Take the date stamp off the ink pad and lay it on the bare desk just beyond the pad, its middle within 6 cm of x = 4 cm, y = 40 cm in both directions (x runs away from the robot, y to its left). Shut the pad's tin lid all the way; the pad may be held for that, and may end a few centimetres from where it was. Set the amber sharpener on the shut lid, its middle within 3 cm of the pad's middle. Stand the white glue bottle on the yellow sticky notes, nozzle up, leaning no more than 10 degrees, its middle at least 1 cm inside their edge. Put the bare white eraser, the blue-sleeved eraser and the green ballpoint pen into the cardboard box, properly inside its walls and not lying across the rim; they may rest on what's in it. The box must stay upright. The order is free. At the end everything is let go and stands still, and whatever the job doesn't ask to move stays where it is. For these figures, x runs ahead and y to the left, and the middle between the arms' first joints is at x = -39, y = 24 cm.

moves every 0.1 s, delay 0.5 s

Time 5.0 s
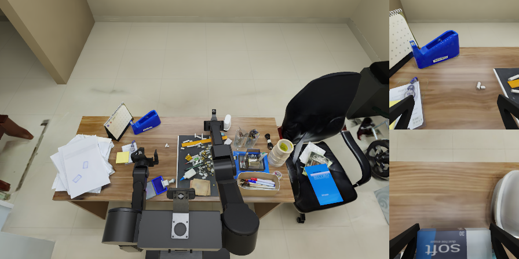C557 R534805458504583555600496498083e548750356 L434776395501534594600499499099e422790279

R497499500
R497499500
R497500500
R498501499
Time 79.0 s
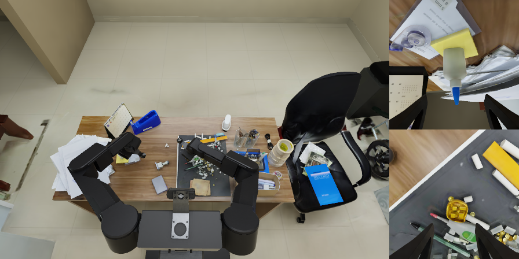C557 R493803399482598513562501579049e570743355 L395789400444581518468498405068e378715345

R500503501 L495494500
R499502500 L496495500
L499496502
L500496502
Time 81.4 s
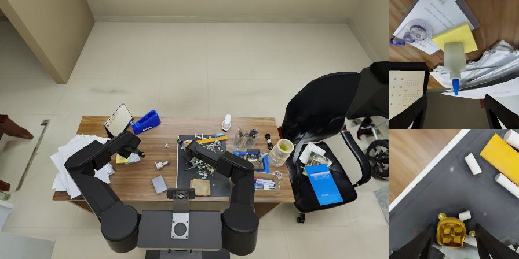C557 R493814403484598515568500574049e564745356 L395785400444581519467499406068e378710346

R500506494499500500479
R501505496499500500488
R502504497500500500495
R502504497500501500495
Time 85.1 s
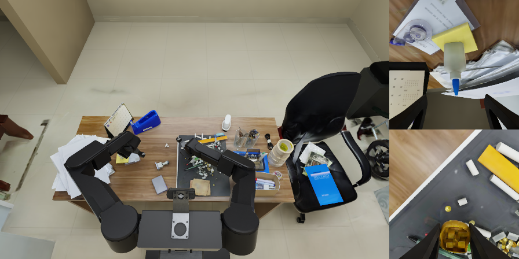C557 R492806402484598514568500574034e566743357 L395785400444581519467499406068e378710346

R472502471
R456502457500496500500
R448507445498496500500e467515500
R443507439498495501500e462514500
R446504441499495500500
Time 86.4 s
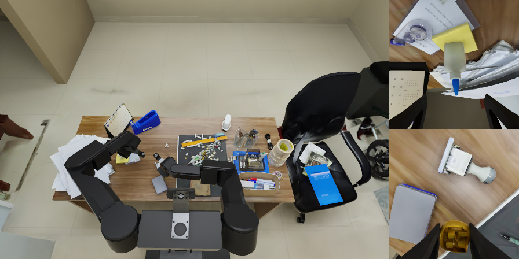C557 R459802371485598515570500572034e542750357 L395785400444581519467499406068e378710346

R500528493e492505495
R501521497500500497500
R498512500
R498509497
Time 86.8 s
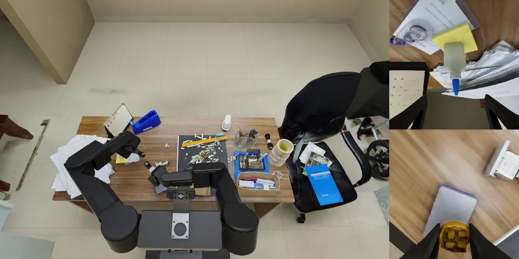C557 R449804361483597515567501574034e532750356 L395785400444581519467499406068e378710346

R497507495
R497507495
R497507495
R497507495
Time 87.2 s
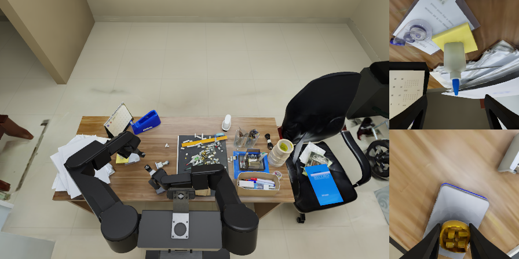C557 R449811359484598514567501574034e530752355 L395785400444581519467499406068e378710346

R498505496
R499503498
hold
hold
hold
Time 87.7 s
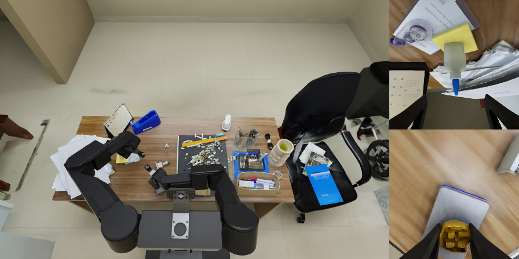C557 R448812359484598514568501574034e530752354 L395785400444581519467499406068e378710346

hold
hold
R501501500500500500516
R501501500500500500516
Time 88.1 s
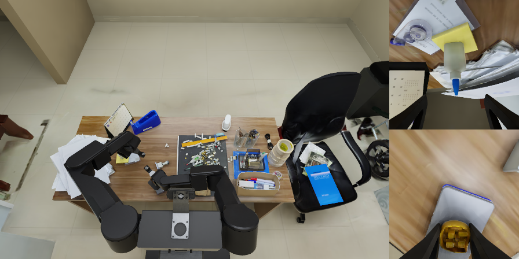C557 R448813359484598514568500574034e529753354 L395785400444581519467499406068e378710346

R501500500500500500512
hold
hold
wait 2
R501491502
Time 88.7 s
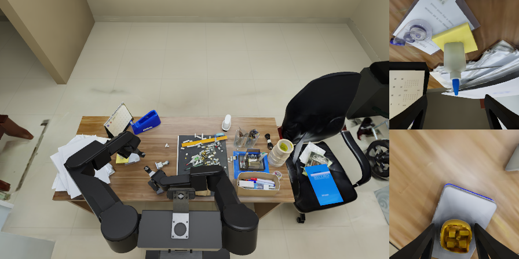C557 R448813358484598514568501574048e529753354 L395785400444581519467499406068e378710346

R500483501
R499472502
R499463505502497501500
R505466510502493502500
R511473512502490502500e519471519
R529485518500487501500e535470520
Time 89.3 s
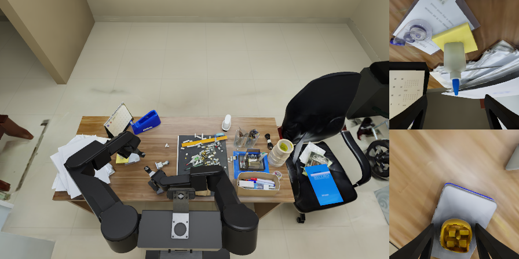C557 R448813358485598513568501573049e529752354 L395785400444581519467499406068e378710346

R538490526502481500500
R550495529501478499500
R554497530501475498500
R557495534501474498500
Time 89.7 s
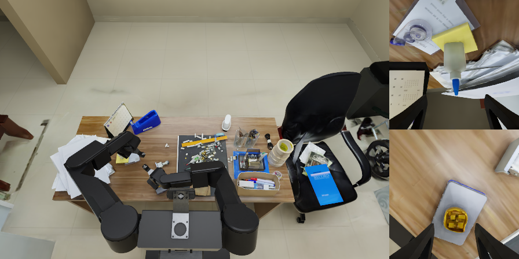C557 R449804358484598512563501577049e531747358 L395785400444581519467499406068e378710346

R557495536501475498500
R558498540502477498500
R559499541502478497500
R550500537502482497500
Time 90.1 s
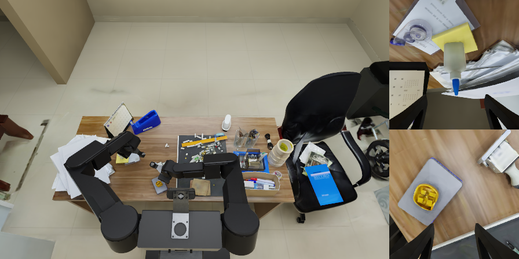C557 R463802365481598506536501593049e547737363 L395785400444581519467499406068e378710346

R541500534503485497500e514484500
R527503524502488498485e506494499
R516505517501493500485
R507506512501495500481
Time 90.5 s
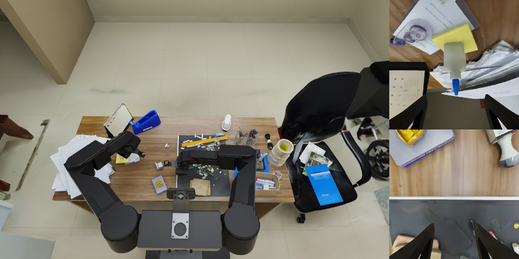C557 R483802374479598497494502600049e563725365 L395785400444581519467499406068e378710346

R502507507500497500491
R501504506501499500495
R498501502
R497500499
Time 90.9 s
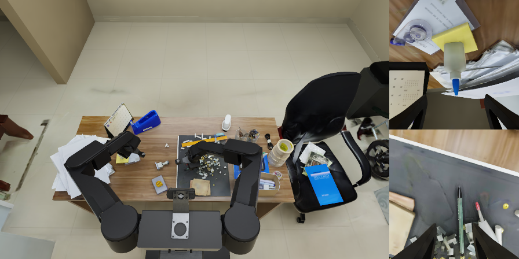C557 R497804382483598494470501596038e568719365 L395785400444581519467499406068e378710346

R498500499
R498500498
R498500499
R498500499
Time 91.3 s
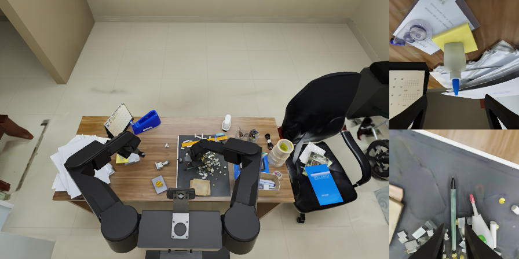C557 R499806385483598494467500595024e567719365 L395785400444581519467499406068e378710346

R498500499
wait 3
R500507499
R501514499
R501522498
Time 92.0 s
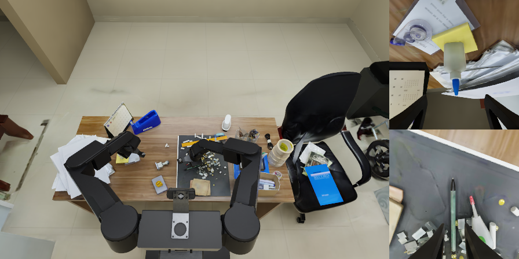C557 R499806385483598494467500594024e567720365 L395785400444581519467499406068e378710346

R500526498
R499521499
R499515500
R501507502
R502504502
R502502501
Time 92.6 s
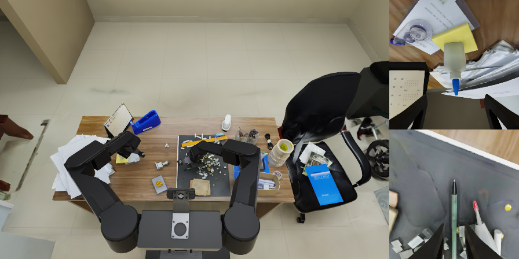C557 R498810385483598494466500594024e566722365 L395785400444581519467499406068e378710346

R502502501
R502502501500501499476
R502502501500501499476
R501502500500500500488
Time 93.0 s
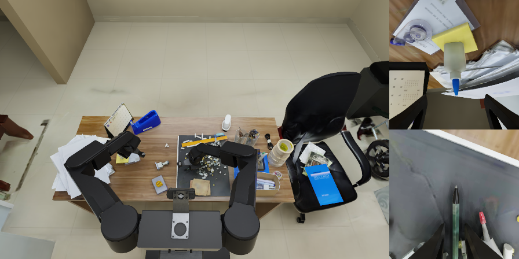C557 R498816384483598494466500594024e563725365 L395785400444581519467499406068e378710346

R500501500500500500494
R501502500500500499495
R501502500500500500495
R500495500
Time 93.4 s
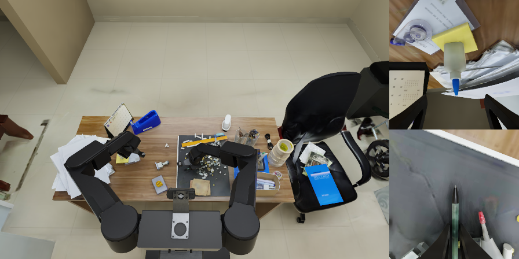C557 R498816384483598494466500594011e563725365 L395785400444581519467499406068e378710346

R501488501
R500477500
R498466501
R497466501
R499470506e511487500
R498480504e508493499
R497486502
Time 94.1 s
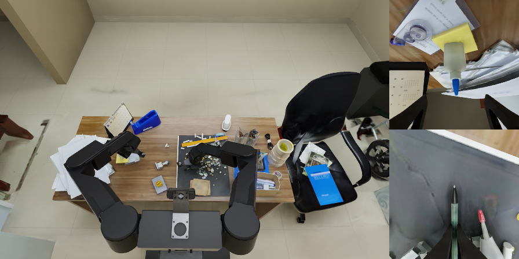C557 R498816384484599494467501595005e564725365 L395785400444581519467499406068e378710346

R498490500
R498490500
R498490500
R498490500
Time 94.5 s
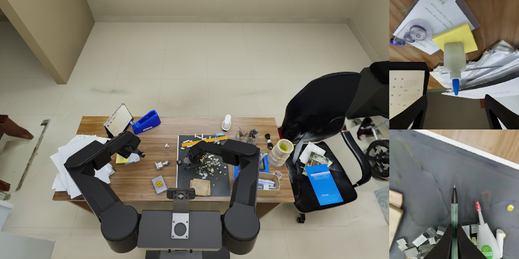C557 R498809384485599494467501594005e566722365 L395785400444581519467499406068e378710346

R499491502
R499492504
R499495503
R499498501
hold
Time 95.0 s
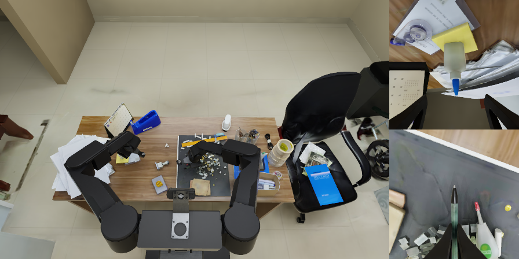C557 R498808383484599493467501594005e566722365 L395785400444581519467499406068e378710346

hold
R507497498500501500495
R514494496500502500495
R527488492500503500495
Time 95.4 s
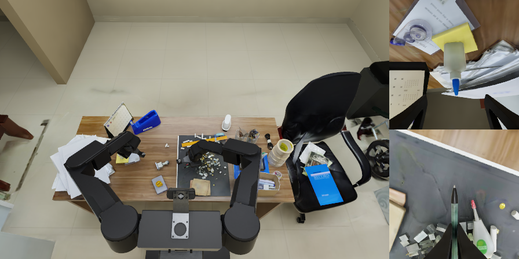C557 R497806384483598494466500594005e567720365 L395785400444581519467499406068e378710346

R535483490500504500495
R545477485500505500495
R552474482501506500495
R556472479501506501495
R557471477500506501495e559484458
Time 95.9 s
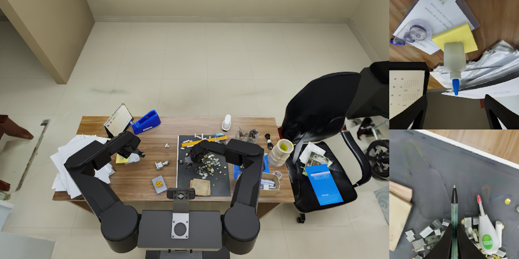C557 R501805382483598493468501595005e572719363 L395785400444581519467499406068e378710346

R557472477500506500495e554485454
R557474478500507501495
R560481476500506501495
R561481480501507501495
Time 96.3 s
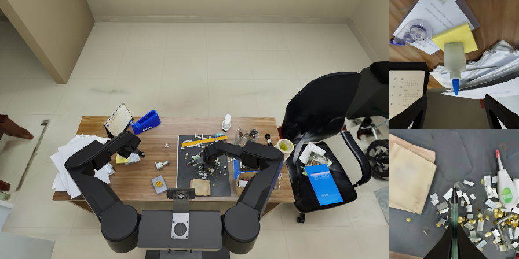C557 R520796377483598495476501597006e591713355 L395785400444581519467499406068e378710346

R564487483501507499495
R566491484501507499495
R565495485501508499495
R567496487501509498495
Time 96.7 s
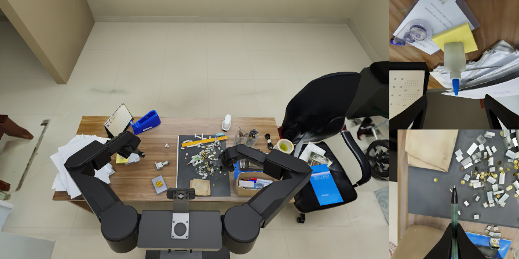C557 R544786368483598496485502599005e611706337 L395785400444581519467499406068e378710346

R558500491501508498495
R551503494501508498495e509498469
R537512495500506498495e505503482
R530523494499505499495
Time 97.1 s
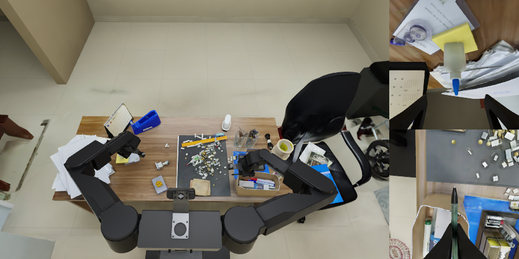C557 R565781361481598496492502600005e624700318 L395785400444581519467499406068e378710346

R519534493497503499495
R514539495497503498495
R509542495497502498495
R504544494497501499495
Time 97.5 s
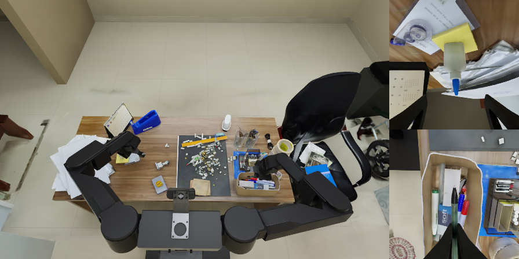C557 R585778356481598501499499600005e629696302 L395785400444581519467499406068e378710346

R502536494497500499495
R504527493496501498495
R505517496497501498495
R504513496
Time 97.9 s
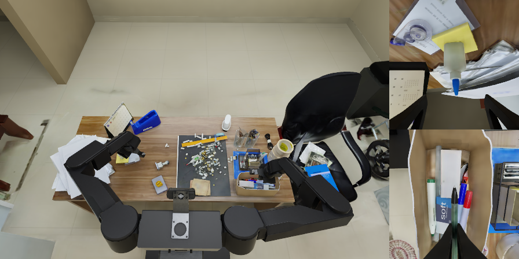C557 R593788355481598503504498600005e630698300 L395785400444581519467499406068e378710346

R504511495
R504511494
R504511494
R504511495
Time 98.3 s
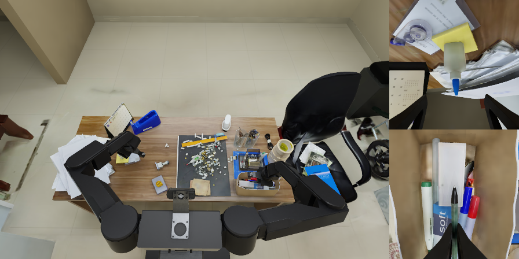C557 R593797355481598502504498600005e629702304 L395785400444581519467499406068e378710346

R503508496
R502503499
hold
hold
hold
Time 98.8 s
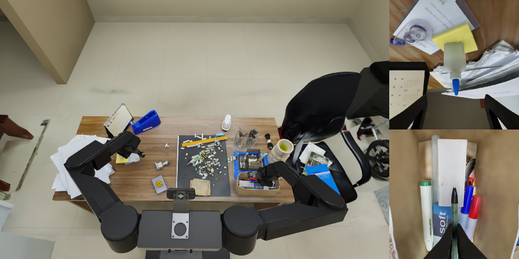C557 R593799355482598501505500600005e629702305 L395785400444581519467499406068e378710346

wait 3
R500504500
R500507500
R499508500
R499506500
R500503500500500500521
R500501500500500500521
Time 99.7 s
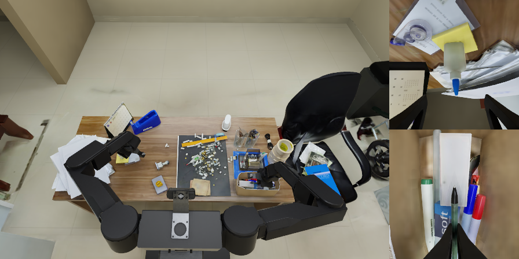C557 R594800354482598500505501600006e628703305 L395785400444581519467499406068e378710346

R499500501500500500517
hold
hold
hold
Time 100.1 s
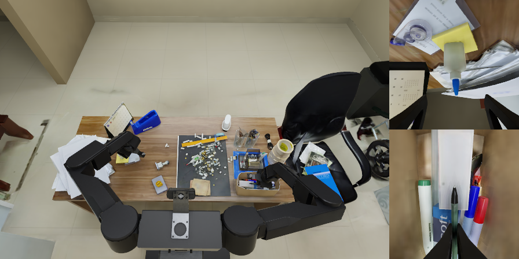C557 R594802354482598500505501600007e628704306 L395785400444581519467499406068e378710346

hold
R500492500
R500484500
R499467502
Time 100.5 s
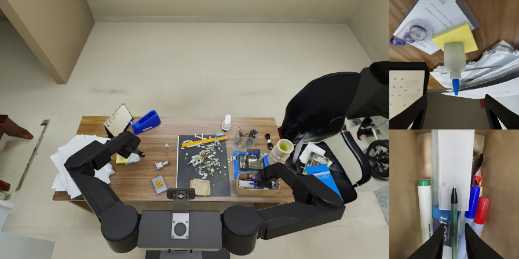C557 R594803354483598500504501600025e628704306 L395785400444581519467499406068e378710346

R499453505503500501500
R499447509505500501500
R497451507504499501500
R495464505504498501500
R496473505504499501500
R497483502
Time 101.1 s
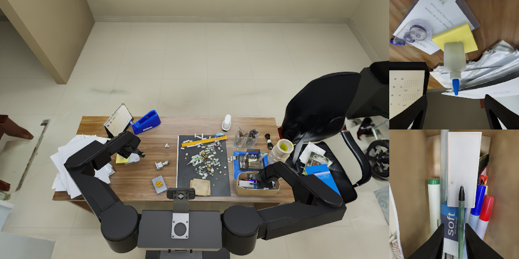C557 R594798352483598496505505600025e628702305 L395785400444581519467499406068e378710346

R498488503503499501500
R498491503
R498491503
R498491502
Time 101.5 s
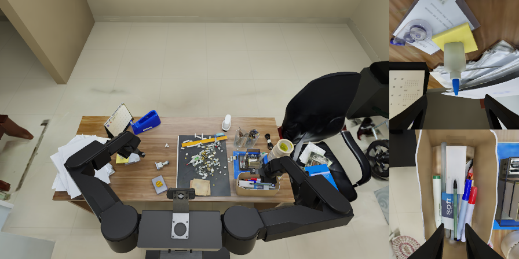C557 R594784354483599498505503600025e630697300 L395785400444581519467499406068e378710346

R498491502
R499493502
R499496502
R499498501
hold
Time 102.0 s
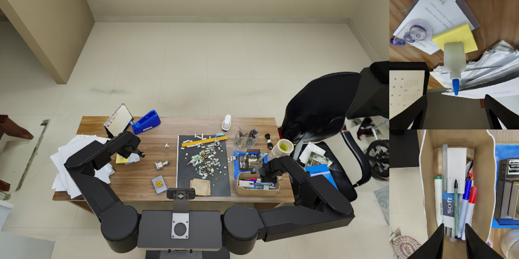C557 R594783354483598498505502600025e630697299 L395785400444581519467499406068e378710346

hold
hold
hold
hold
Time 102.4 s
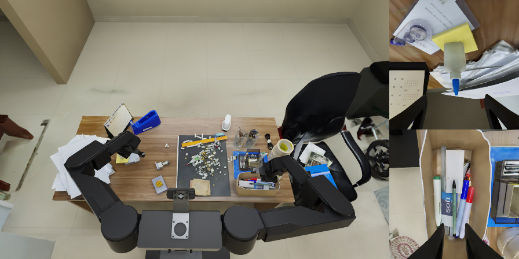C557 R594781354482598500505501600025e630696298 L395785400444581519467499406068e378710346

hold
hold
hold
hold
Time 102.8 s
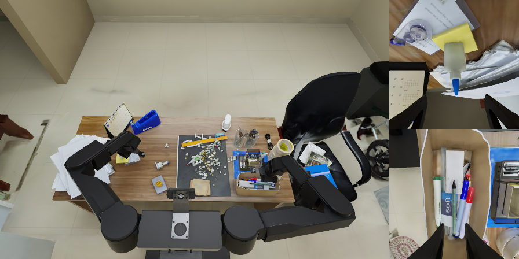C557 R593781354482598500504500600025e630696298 L395785400444581519467499406068e378710346

hold
hold
hold
hold
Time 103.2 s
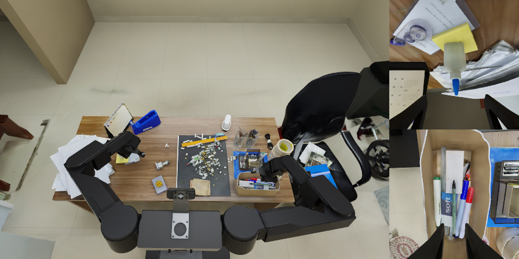C557 R593781354482598500504500600025e630696298 L395785400444581519467499406068e378710346

hold
hold
hold
hold
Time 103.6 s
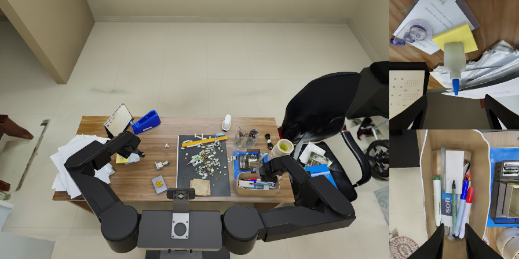C557 R593781354482598500504500600025e630696298 L395785400444581519467499406068e378710346

done
